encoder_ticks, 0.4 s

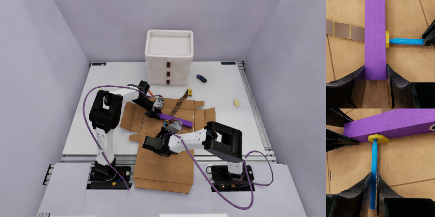R joints 76 113 63 -24 61 100, 225 36 31, 88 -9 -47, -31 -85 -42, 7. L joints -20 122 80 -48 57 88, 317 54 25, -29 -79 -54, -94 33 1, 30. Camera -117 27 853, 51 1 -86, 0 -100 -2
2910,3328,2767,1780,2741,3182,7,1816,3434,2963,1507,2700,3050,30

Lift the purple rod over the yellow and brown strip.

2895,3318,2749,1810,2740,3152,0,1817,3440,2968,1499,2699,3050,0
